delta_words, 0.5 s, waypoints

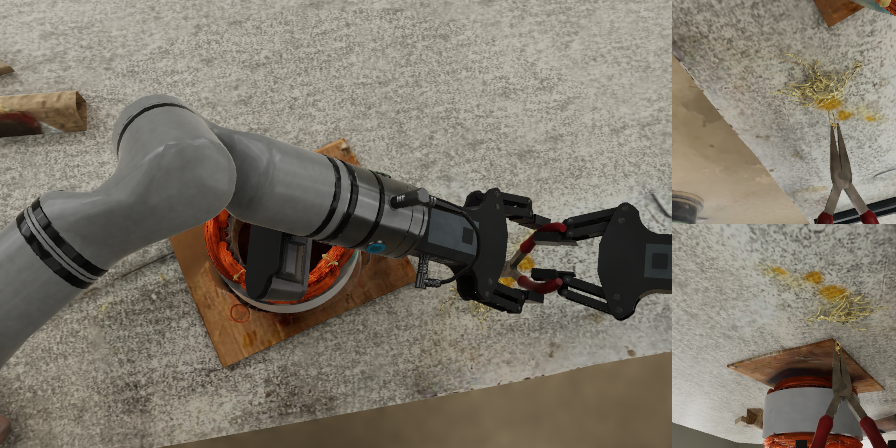R 174 624 119, -91 39 14, -13 4 -99, 23. L 160 640 121, 80 59 -9, 14 -4 99, 57. Camera 777, 0 97 23, 100 0 0

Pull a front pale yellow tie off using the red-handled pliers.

R right 1 down 16 near 1 tipnear 1 open 4 L right 1 down 16 near 1 tipaway 0 close 27
